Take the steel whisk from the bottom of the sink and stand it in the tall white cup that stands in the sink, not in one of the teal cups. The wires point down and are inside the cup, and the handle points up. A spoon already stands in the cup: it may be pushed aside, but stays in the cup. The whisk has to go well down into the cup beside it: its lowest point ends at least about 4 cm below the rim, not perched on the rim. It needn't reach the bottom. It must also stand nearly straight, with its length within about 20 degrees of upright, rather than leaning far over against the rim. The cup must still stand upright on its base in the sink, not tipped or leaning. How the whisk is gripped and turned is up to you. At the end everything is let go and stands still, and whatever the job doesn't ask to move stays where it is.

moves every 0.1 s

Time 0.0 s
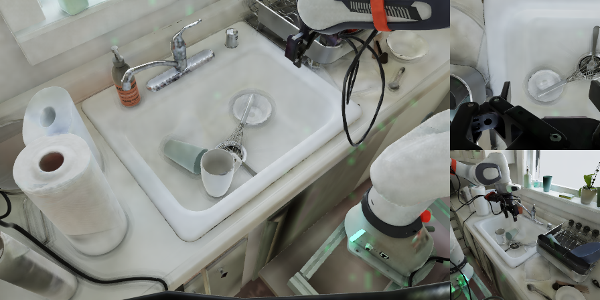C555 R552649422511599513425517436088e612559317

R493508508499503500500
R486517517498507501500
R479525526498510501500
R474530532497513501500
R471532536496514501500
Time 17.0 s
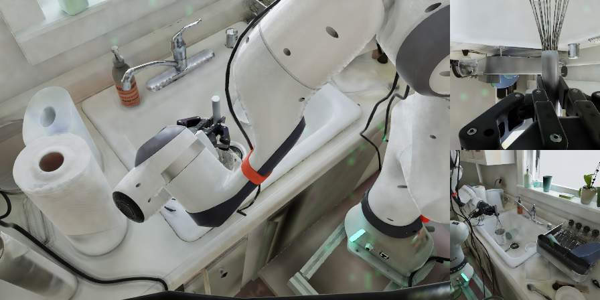C555 R497667390541537584410500544019e557562343

R498522501
R498523501
R498523501
R498523500
R498522499
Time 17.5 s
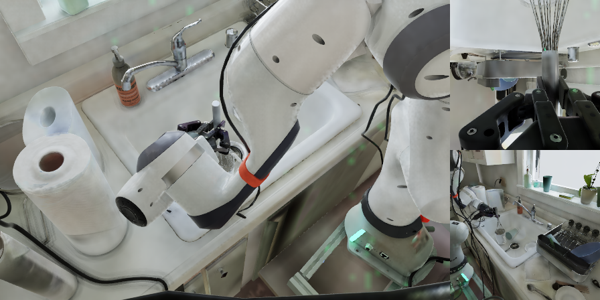C555 R497672391540536584410500544019e554563343

R498522499
R498523499
R498526498
R498529498
R498532498
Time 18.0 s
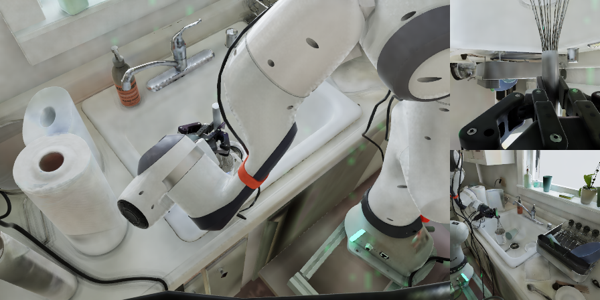C555 R497673391540536584410499543019e553564343

R498535498e481512495
R498536498e481512494
R498539497
R498543497497500501490
R498546497496500501490
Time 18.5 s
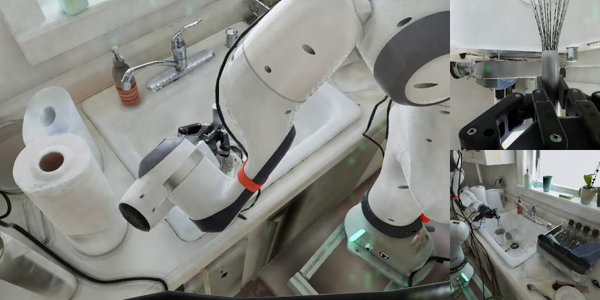C555 R497674391540534585410499543019e552565342

R498548497496501501490
R498550496496501501490
R500500500500500500490
R500500500
hold
hold
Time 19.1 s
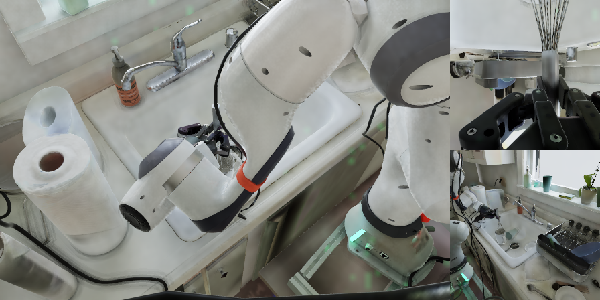C555 R497674392540534585410499543019e551565342

R500500500500500500534
R500500500500500500534
R500501499500500500534
R500501499499500500525
R500502498499500500516
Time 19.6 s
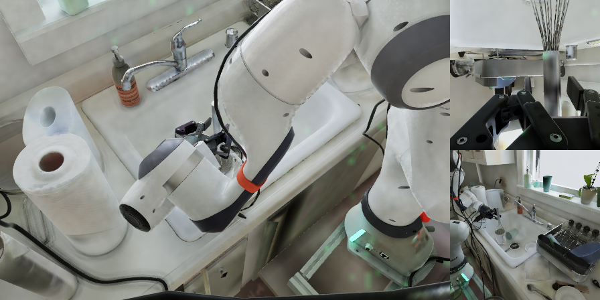C555 R497674392540533586409499542049e551565341

R500502498499500500507
R501502499
R501502499
R501502499
R501502499
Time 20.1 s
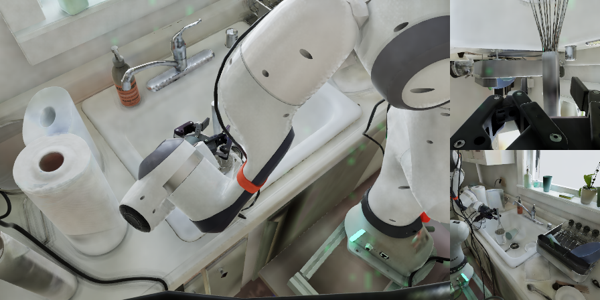C555 R496674392539533586409499542053e552565341

R502502499
R502501499
R502501500
R498498493496500501518
R495495487492500503518
R492488481487500506519
R489480477483500509510
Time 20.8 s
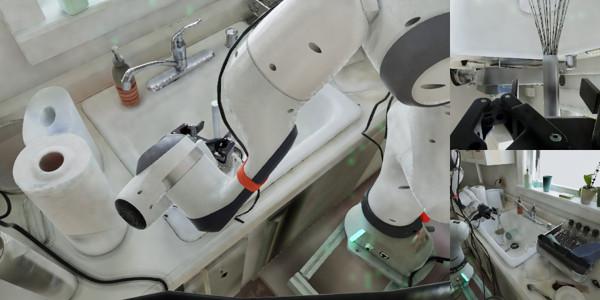C555 R495674388539542582410500543073e555563341

R490474478480500510505
R491470481478500511500
R495469485478499511505
R498470489478499511500
R501470492478500511505
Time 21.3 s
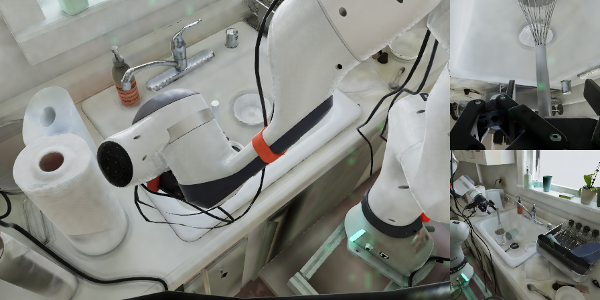C555 R490664380531568566410500543079e571556343

R502470493478500510500
R503469495478500510506
R502468496478500510500
R503470497481500510505
R503473498483500509500
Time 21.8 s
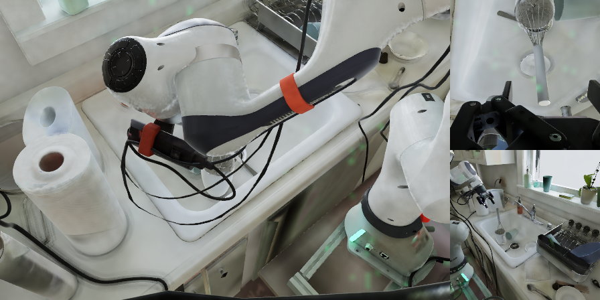C555 R489651377521587544410500543087e588553345

R504484499489500505500
R505494500494500502500
R504502501
R503506501
R502506502
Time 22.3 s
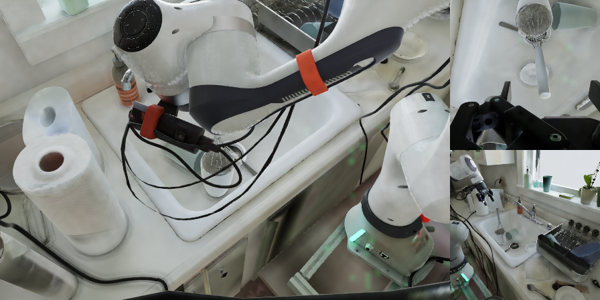C555 R490647377517591538409499542088e594553345

R502505502
R501503502
R500502501
hold
R498501500
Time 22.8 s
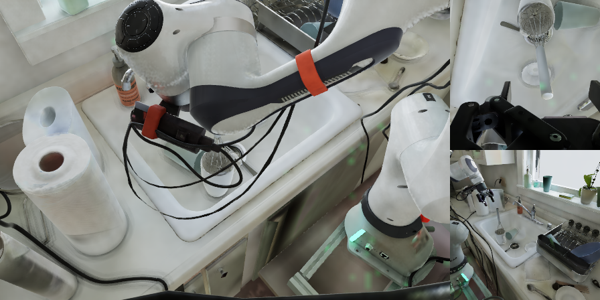C555 R490648377517591537410500543088e594553345

R498501500
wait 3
R499498500
R499498500
R499498500
R499498500
hold
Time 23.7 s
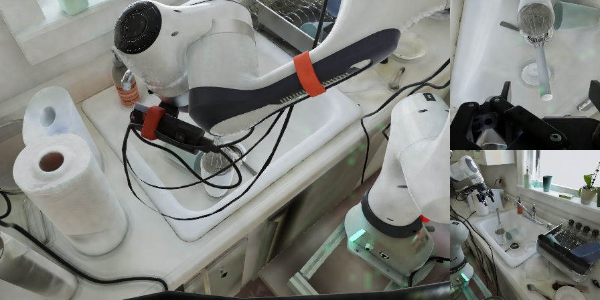C555 R490648377518591537410500543088e593553345

hold
hold
hold
hold
hold
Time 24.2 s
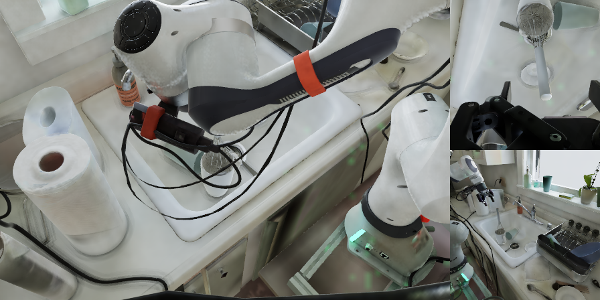C555 R490648377517591537410500543088e593553345

hold
hold
hold
hold
hold
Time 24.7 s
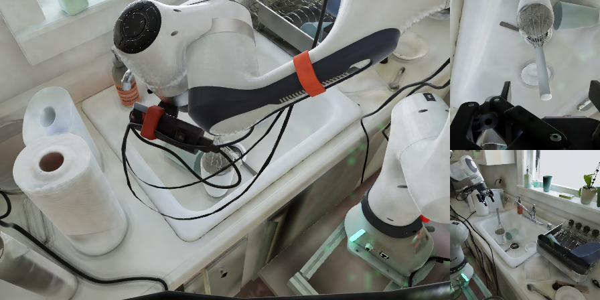C555 R490648377517591537410500543088e593553345

hold
hold
hold
hold
hold
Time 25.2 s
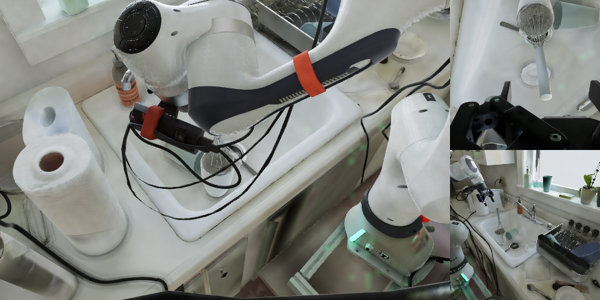C555 R490648377517591537410500543088e593553345

done
